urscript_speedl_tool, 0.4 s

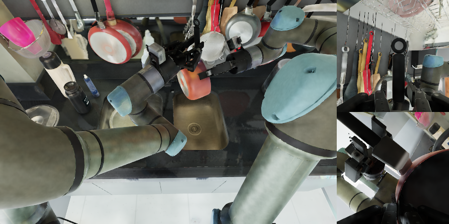R 119 442 445, -92 10 -37, -15 78 61, 5. L 89 346 491, 73 -15 66, 67 -6 -74, 36. Camera 922, 0 83 55, 100 0 0

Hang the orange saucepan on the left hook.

speedl(in_tool([0.000, 0.000, 0.000, 0.00, 0.00, 0.00]), a=5) # right
rq_move(255) # right
speedl(in_tool([-0.001, 0.001, 0.009, 0.00, 0.00, 0.00]), a=5) # left
rq_move(150) # left
